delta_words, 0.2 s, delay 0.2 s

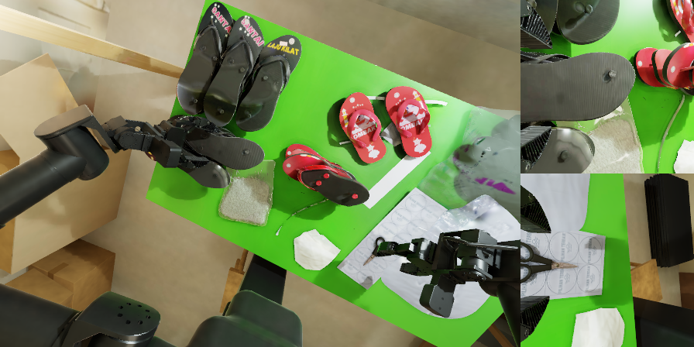R 248 693 -411, -35 74 -57, -86 -1 52, 72. L -280 680 -92, 53 82 -21, -37 0 -93, 87. Camera 781, -19 95 -24, 98 20 0

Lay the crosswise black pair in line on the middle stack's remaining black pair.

R right 0 open 1 L up 73 near 2 tipaway 0 close 1
